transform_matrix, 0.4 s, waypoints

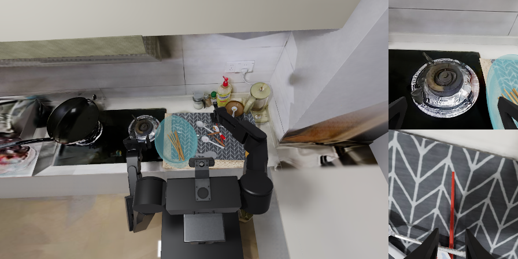R 590 -135 34, 21 3 -98, 18 -98 0, 27. L 401 347 199, 93 1 -37, 2 -100 3, 99. Camera -171 23 1298, 48 0 -88, -3 -100 -2
right matrix: 0.961 0.184 0.205 0.590 0.181 -0.983 0.034 -0.135 0.208 0.004 -0.978 0.034; gripper: 0.027
left matrix: 0.366 0.024 0.930 0.401 0.039 -0.999 0.010 0.347 0.930 0.032 -0.367 0.199; gripper: 0.099

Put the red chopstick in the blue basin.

right matrix: 0.962 0.183 0.204 0.591 0.180 -0.983 0.035 -0.134 0.207 0.003 -0.978 0.017; gripper: 0.028
left matrix: 0.366 0.024 0.930 0.401 0.039 -0.999 0.010 0.346 0.930 0.033 -0.366 0.199
